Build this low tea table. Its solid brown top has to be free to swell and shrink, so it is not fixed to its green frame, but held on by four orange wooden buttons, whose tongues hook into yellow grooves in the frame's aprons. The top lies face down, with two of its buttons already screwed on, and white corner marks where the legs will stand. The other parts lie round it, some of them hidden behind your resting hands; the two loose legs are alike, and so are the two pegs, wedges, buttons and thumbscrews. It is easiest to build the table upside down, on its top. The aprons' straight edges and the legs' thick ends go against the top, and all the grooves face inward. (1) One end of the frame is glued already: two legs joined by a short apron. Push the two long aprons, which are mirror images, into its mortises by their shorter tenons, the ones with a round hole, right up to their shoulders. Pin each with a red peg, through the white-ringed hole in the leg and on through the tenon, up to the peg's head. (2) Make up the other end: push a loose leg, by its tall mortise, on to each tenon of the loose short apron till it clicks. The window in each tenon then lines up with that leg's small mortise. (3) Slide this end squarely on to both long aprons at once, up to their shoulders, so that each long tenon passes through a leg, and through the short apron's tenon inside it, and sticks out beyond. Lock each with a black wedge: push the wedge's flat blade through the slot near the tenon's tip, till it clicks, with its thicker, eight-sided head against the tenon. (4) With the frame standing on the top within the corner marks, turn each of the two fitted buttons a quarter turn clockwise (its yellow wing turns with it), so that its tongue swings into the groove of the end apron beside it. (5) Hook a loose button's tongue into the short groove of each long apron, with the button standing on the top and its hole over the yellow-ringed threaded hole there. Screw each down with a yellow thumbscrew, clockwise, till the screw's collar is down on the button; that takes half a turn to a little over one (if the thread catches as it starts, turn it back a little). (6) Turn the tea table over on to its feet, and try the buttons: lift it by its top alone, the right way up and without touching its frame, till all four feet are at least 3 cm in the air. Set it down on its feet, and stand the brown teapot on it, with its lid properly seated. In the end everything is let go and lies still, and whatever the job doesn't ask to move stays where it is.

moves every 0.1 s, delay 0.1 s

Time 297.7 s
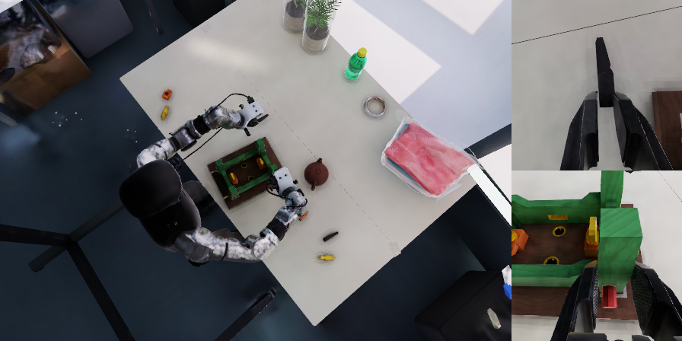C575 R512797330461550577589499546026e498763263 L497801379557578527540502408012e434767353

L460496465499539501490
L460496462498540500490
L459496461497540500490
L457496464498539500490
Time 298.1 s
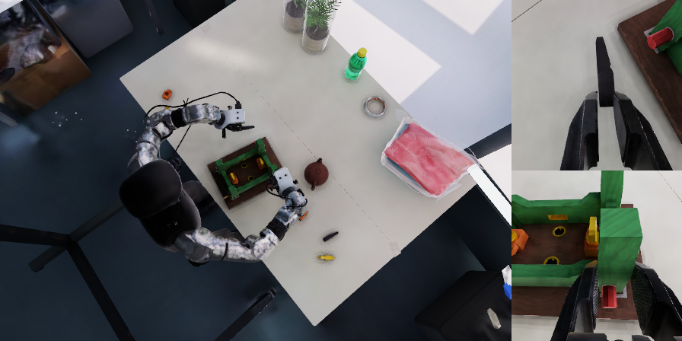C575 R512797330461550577589499546026e498763263 L482799370560580500496503400012e415762361

L457495466498539499490
L456494470499538499490
L458493472500538498490
L459494474500537498490
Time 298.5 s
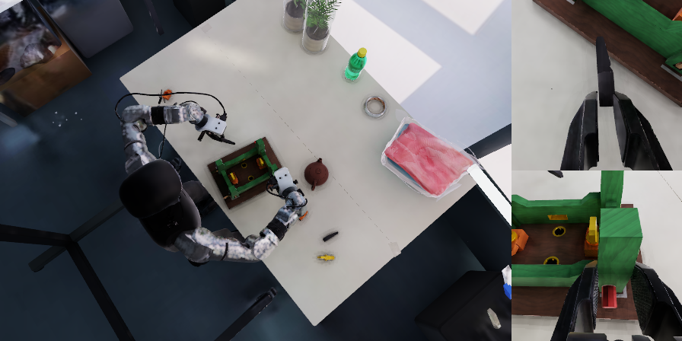C575 R512797330461550577589499546026e498763263 L465798359552580471452499412012e399754361

L465495477501535498490
L471495480501533497490
L483500483501529498490
L491505486501525499490
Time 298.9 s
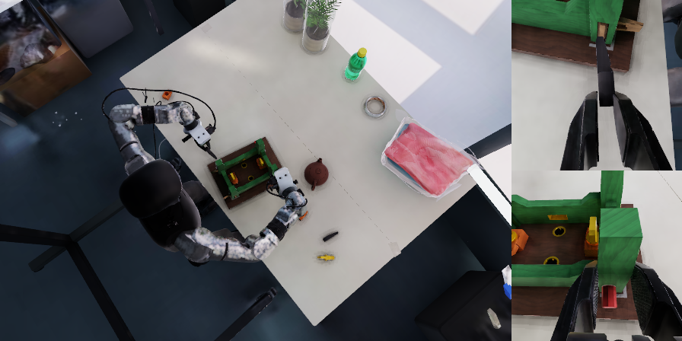C575 R512797330461550577589499546026e498763263 L453797349537579450420500441012e393749360

L503512489501514500490
L508517491501505501490
L506513497
L501507503501497502490
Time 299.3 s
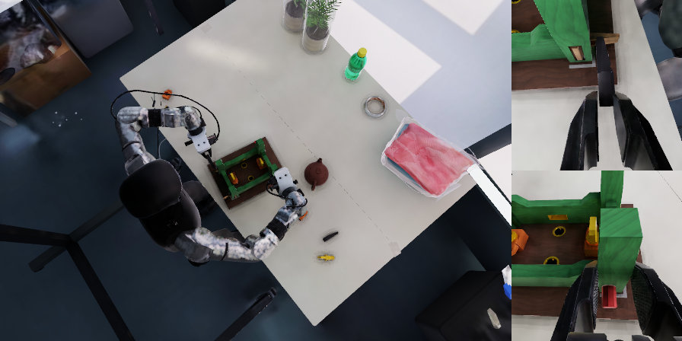C575 R512797330461550577589499546026e498763263 L454801343528578444410502457012e396754360

L499503505501497502490
L498502505501497502490
L498502505501497501490
L498502505
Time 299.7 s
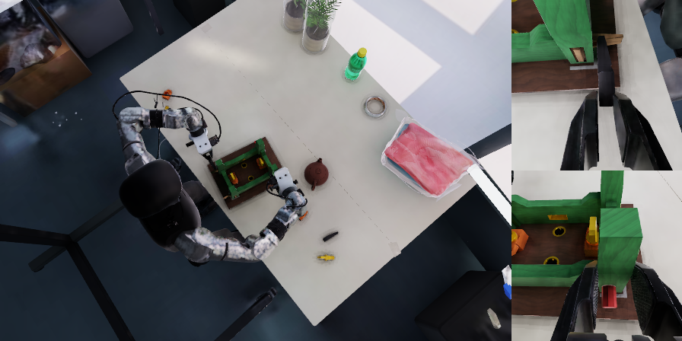C575 R512797330461550577589499546026e498763263 L455801342528578444410501457012e397755360

L498502504
L499501504
L499501503
L501499501
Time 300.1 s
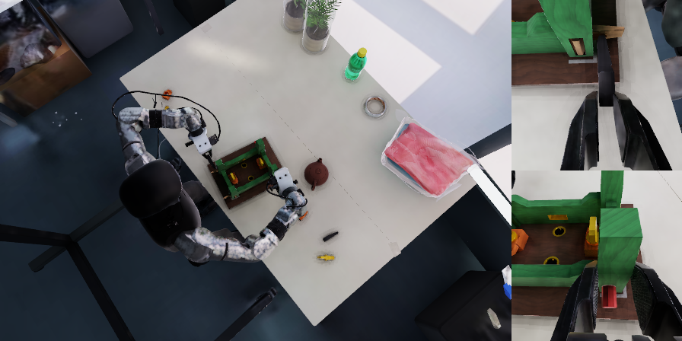C575 R512797330461550577589499546026e498763263 L454802344528579445411500455012e397755360

L501498500
L501498500
hold
hold
